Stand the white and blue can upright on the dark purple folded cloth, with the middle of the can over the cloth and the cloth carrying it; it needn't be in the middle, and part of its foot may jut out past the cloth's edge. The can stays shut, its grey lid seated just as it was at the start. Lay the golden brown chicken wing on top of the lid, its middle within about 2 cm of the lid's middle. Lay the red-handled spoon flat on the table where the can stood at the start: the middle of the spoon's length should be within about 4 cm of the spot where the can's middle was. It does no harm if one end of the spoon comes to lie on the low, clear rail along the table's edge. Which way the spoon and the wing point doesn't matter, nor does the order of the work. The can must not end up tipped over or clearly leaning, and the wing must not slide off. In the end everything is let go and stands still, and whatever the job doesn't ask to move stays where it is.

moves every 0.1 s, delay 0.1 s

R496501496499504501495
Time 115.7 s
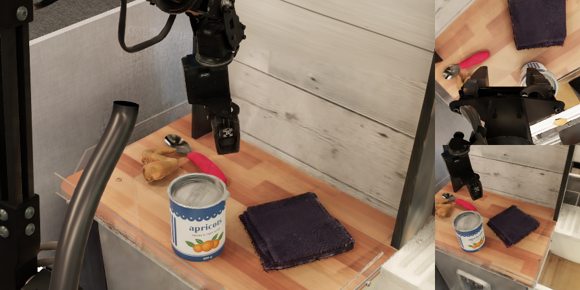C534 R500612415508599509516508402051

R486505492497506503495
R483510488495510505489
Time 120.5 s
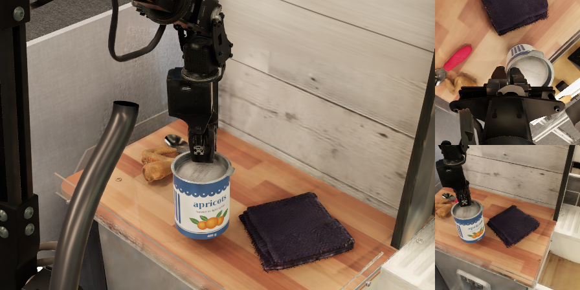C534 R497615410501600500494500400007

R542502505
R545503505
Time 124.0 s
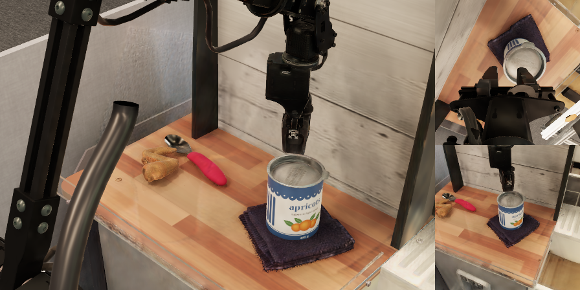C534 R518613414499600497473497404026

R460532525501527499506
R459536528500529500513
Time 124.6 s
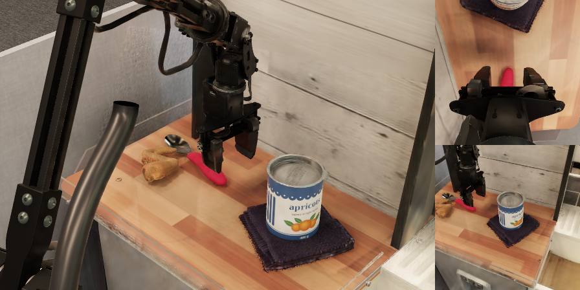C534 R499631430500600498421499439046

R489505510501503500500
R494500507
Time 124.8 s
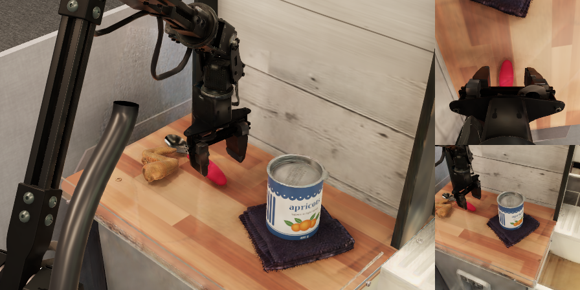C534 R498633431500600497420498440046

R496498505
R496497505
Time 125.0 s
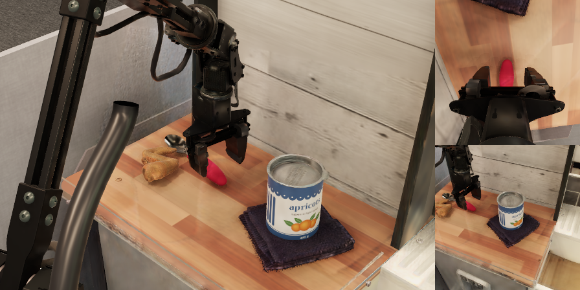C534 R498633431500600498420498441046

R497498505
R496497505
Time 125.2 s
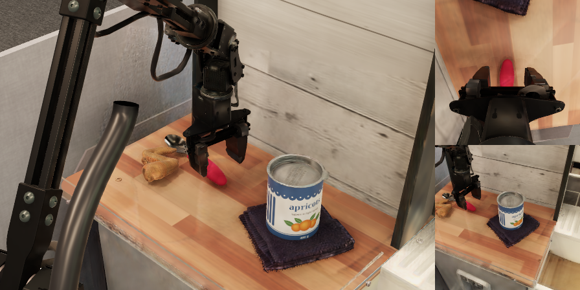C534 R498633431500600498420499441046

R496497504
R497498504
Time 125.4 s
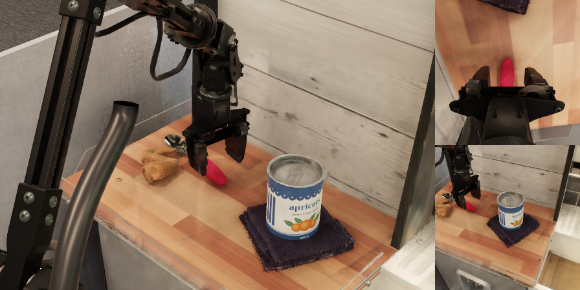C534 R497633432500600498420499441046

R499498503
hold
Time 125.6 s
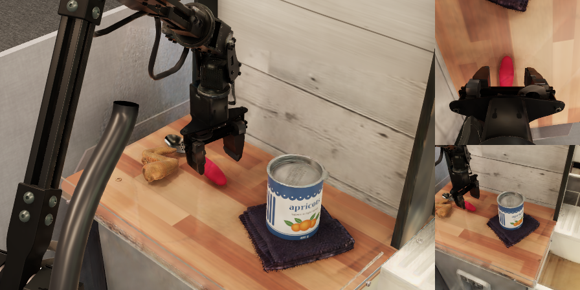C534 R497633432500600499420499440046

hold
hold
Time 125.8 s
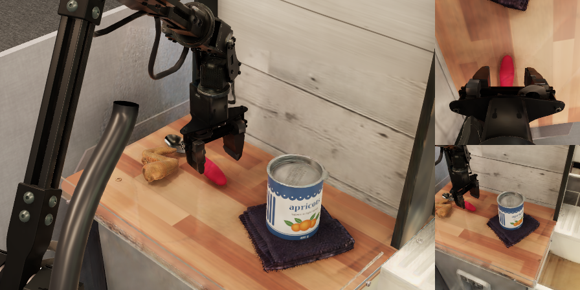C534 R497633432500600499420499441046

R500505501
R500511502
R500515501
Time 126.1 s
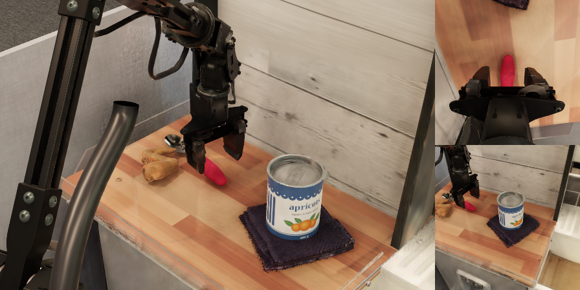C534 R497634433500600500420500441046

R500518500
R500515499
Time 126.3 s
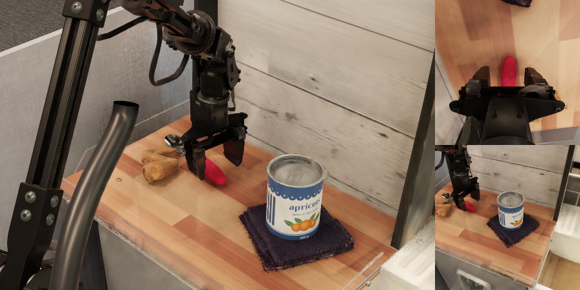C534 R497637433500600500420500441046

R499511498
R499506498499501500460
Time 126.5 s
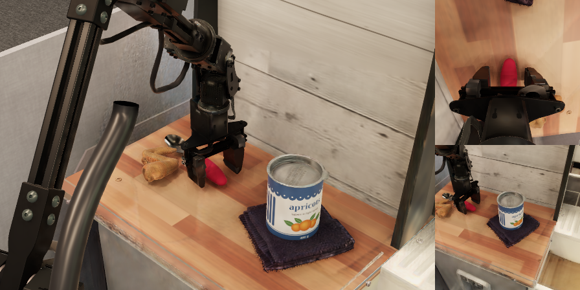C534 R497640433500600500419500441039

R500502499500501500460
R500501499499500500470
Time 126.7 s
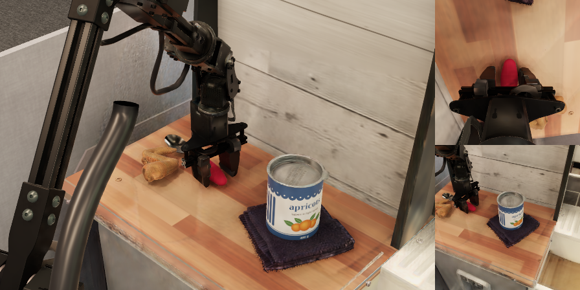C534 R497640433500600500419500441022

R500502499499499500479
R500502498499499500479
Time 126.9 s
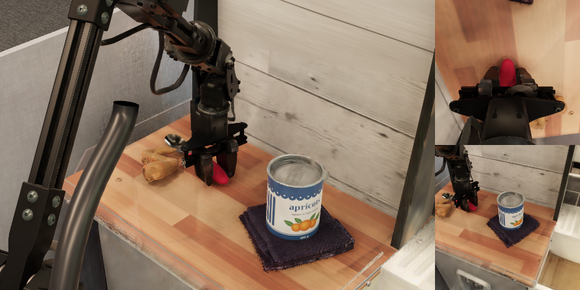C534 R497640433500600500419500441022

R500501498499500500479
R500493500
R501485501
R501480501
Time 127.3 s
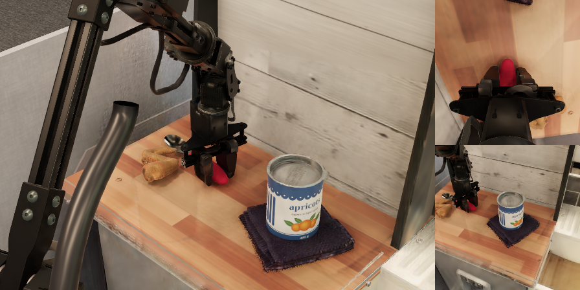C534 R497639432499600497419498442022

R501477502
R502483503
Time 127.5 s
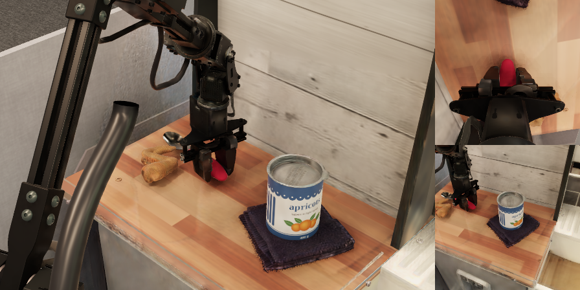C534 R497635432499600497419498442022

R502492502
R501497501
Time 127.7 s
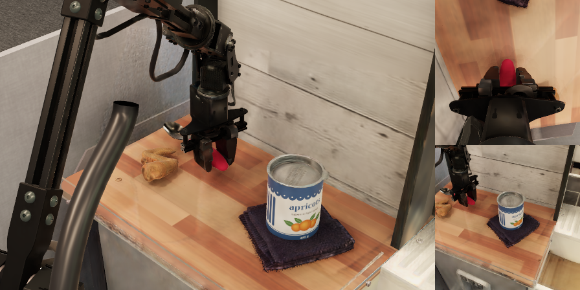C534 R497634433500600498419499442022

R501497500
R501497500
R501497501
R501497501
hold
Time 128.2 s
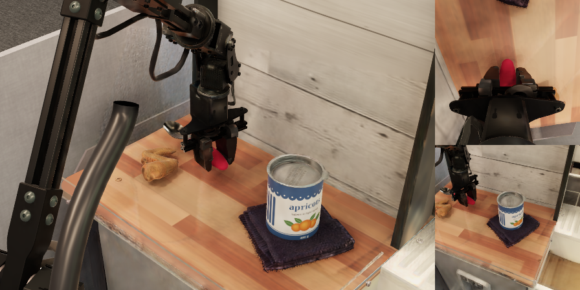C534 R497634433500600498419499442022

hold
hold
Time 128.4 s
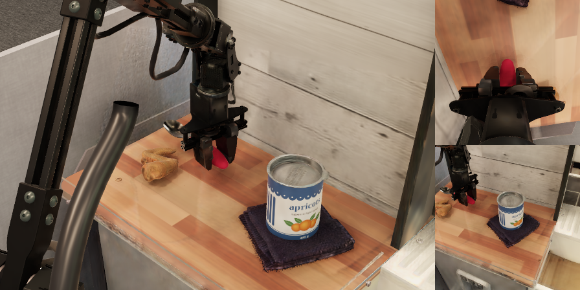C534 R497633433500600498419499442022

hold
R500494499
R501488500
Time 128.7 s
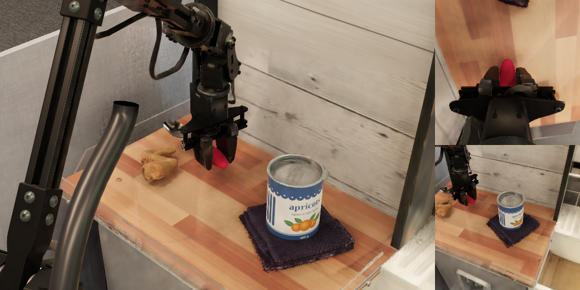C534 R497633433500600498419498442022

R503482491
R504481481
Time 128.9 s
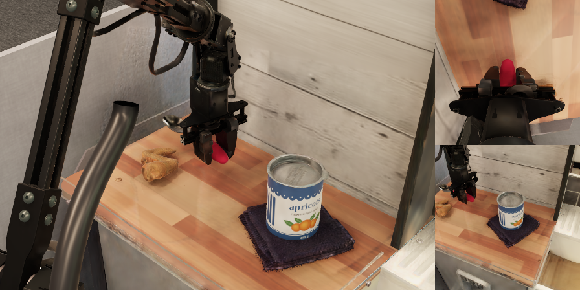C534 R497629433500600500419500442022

R505483470
R505490462
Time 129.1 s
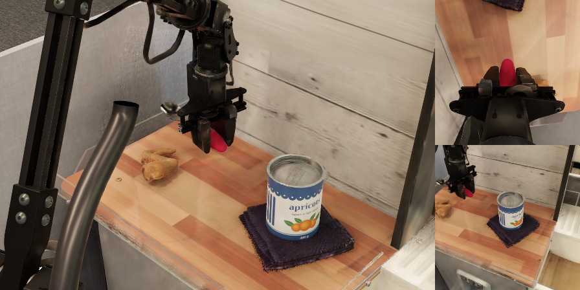C534 R495624426500600499420499440022

R508495456
R509498452
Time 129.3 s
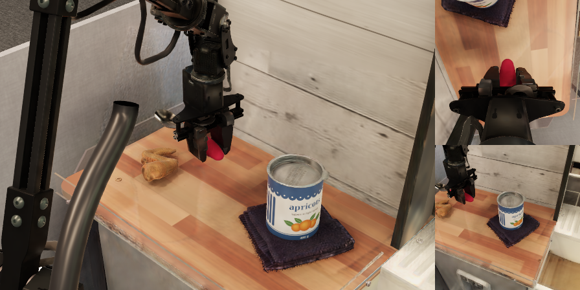C534 R496624420500600499420500440022

R508500449
R508499450
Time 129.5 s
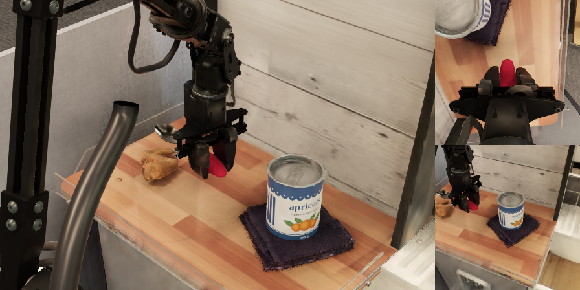C534 R496624410500600499420499440022

R508504456
R507510460
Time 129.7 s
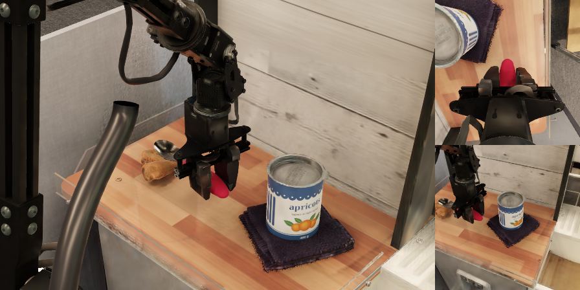C534 R497624401500600500420500440022

R504521471
R503528480
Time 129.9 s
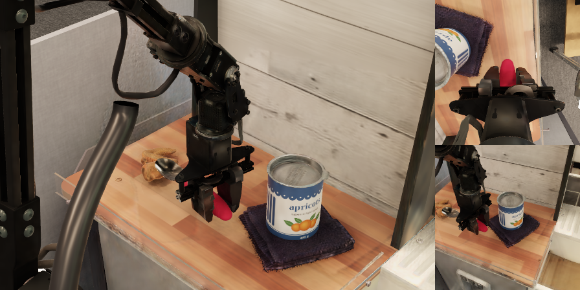C534 R498627396501600501419501441022

R501530488
R500529491
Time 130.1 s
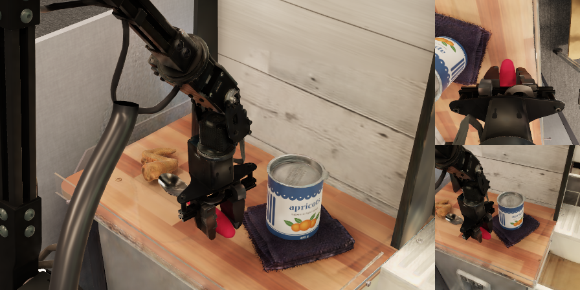C534 R498632394501600502419502441022

R500523495
R500518495
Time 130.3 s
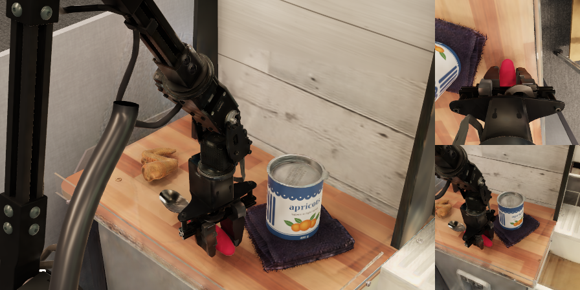C534 R498637394501600501419502441022

R500512495
R500507495
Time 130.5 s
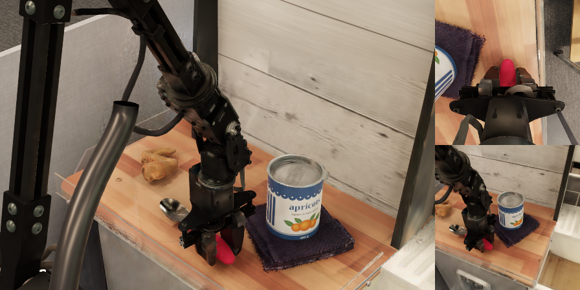C534 R498639394501600501419501441022

R501504496
R501503496
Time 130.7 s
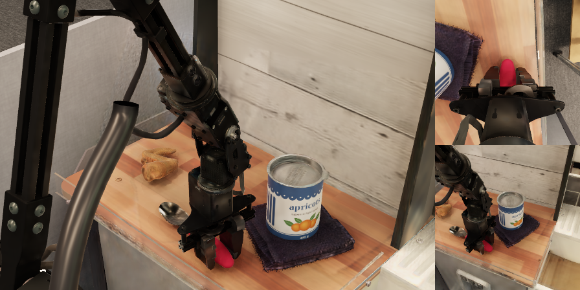C534 R498639394501600501419501441022

R501503496
R501503496
R500503496
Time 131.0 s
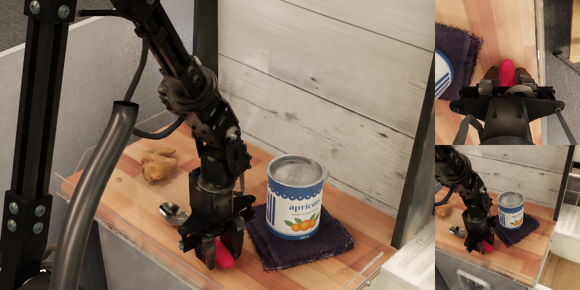C534 R498639394501600501419501441022

R500501497
R500501498
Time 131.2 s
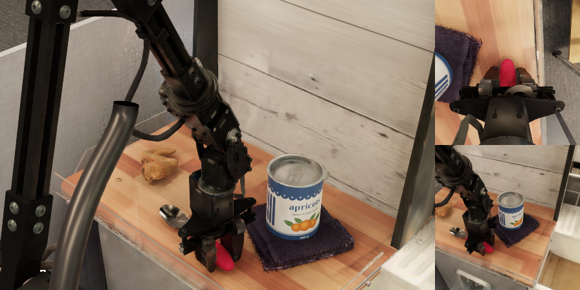C534 R498640393500600500419501441022

hold
hold
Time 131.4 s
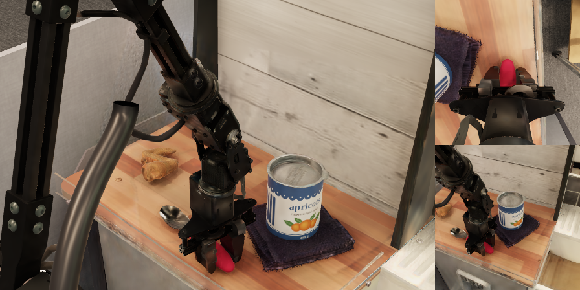C534 R498640393500600500419501441022

hold
R500500500500500500515
R500500499500500500515
R500500500500500500512
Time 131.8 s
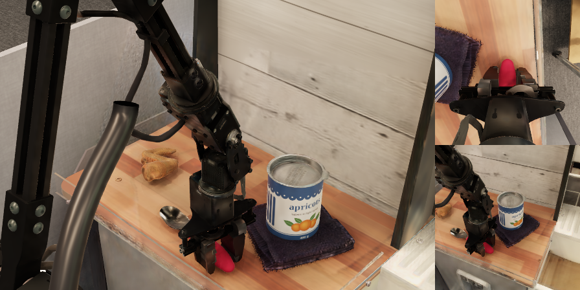C534 R498640393501600501419501441035

hold
hold
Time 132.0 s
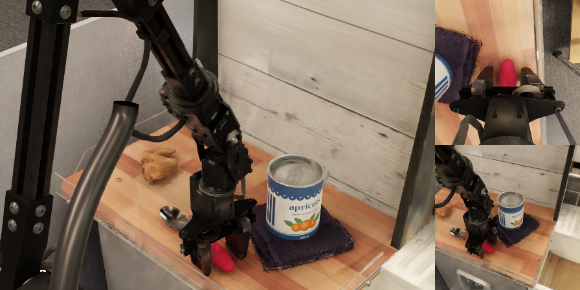C534 R498640393501600501419501441036

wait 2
R501492502
R502484504
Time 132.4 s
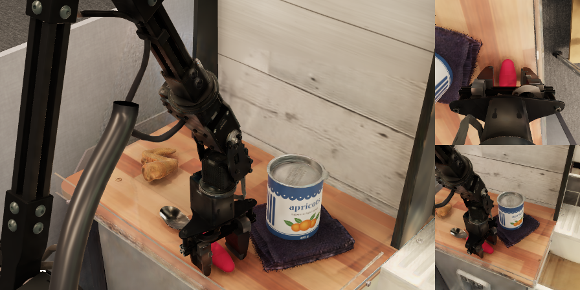C534 R498640393500600499419499441036

R499477512500505500500
R496471519501509499500
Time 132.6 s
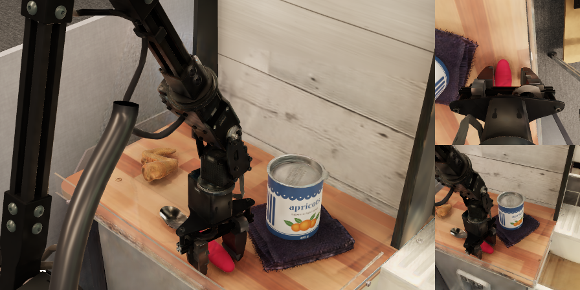C534 R497636392498600497417496445036

R489479529503518498500
R480489533502526498500
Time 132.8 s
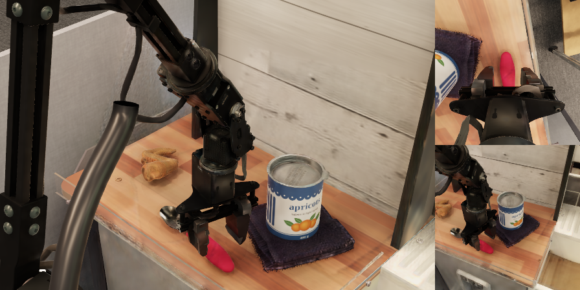C534 R497632397499600499409499459036

R473496539501531500500
R470498544501535500500
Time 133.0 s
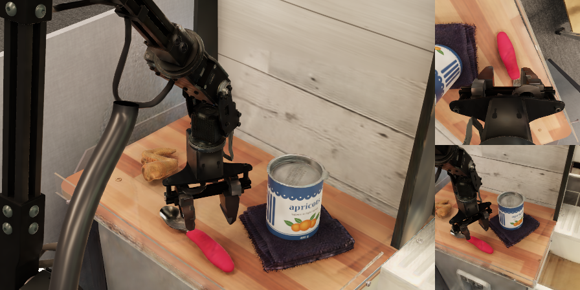C534 R493630404500600500401500484036

R468500545500535500507
R467501544500535500507
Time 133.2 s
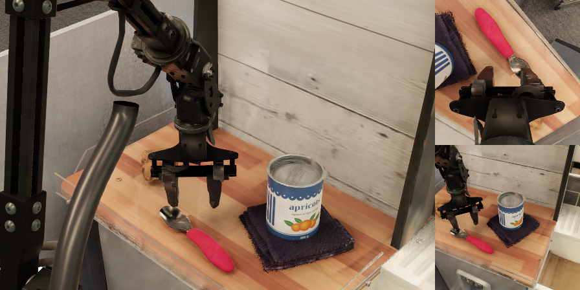C534 R488630413500600500401500514039

R470501541500532500505
R473500536500528500500
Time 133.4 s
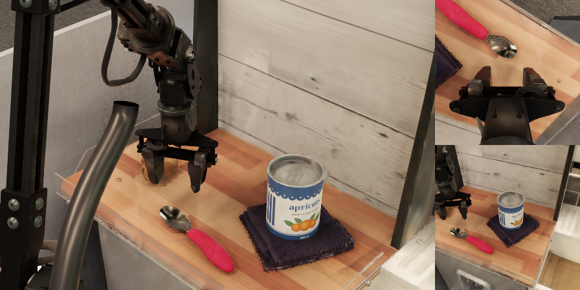C534 R483630422500600500408500540043

R479500527500519500500
R484500518500511500500
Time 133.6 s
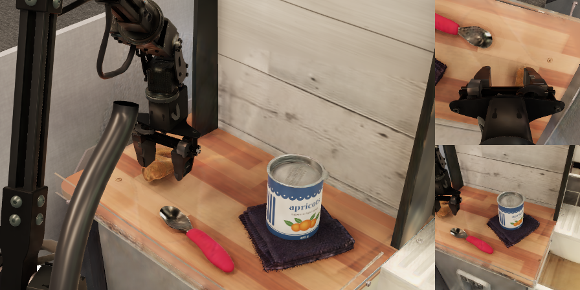C534 R480630428500600500416500554043

R491500509500506500500
R494499504
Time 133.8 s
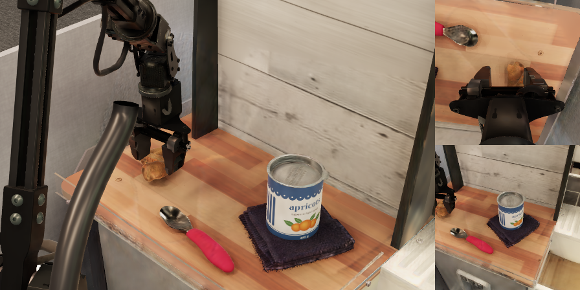C534 R479631429500600500419500559043

R496498502
R496498502
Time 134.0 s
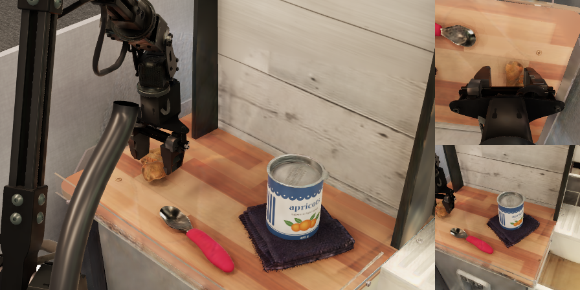C534 R479631429500600500419500559043

R497498503
R497498503
R497499502
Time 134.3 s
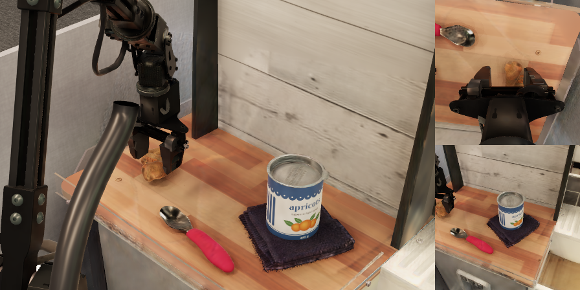C534 R478630430500600500419500559043

hold
hold
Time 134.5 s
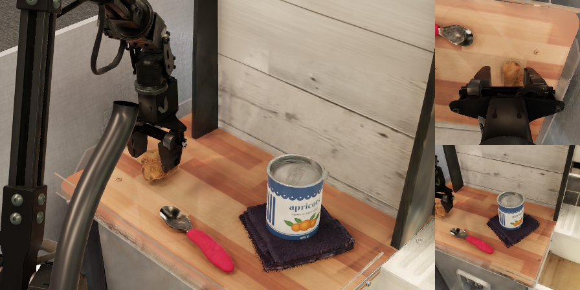C534 R478630430500600500419500559043

hold
R500508499
R499515498
